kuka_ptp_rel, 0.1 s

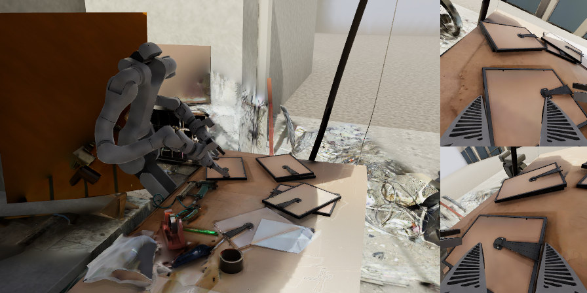R joints -86 -32 -25 -138 48 -57 -8, 337 96 60, 39 69 -61, 65 -67 -35, 118. L joints 141 -5 -27 -149 -28 35 -20, 257 286 54, 75 -16 -64, 6 -95 31, 116. Camera 972 -1663 854, -32 88 -34, 94 34 0

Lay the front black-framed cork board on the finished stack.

R: PTP_REL {A1 -0.05, A2 -0.28, A3 -0.48, A4 0.73, A5 -0.65, A6 1.01, A7 0.54}
R: GRIP(119.7)
L: PTP_REL {A1 -0.40, A2 0.18, A3 0.41, A4 0.96, A5 0.43, A6 -0.59, A7 -0.10}
L: GRIP(117.1)
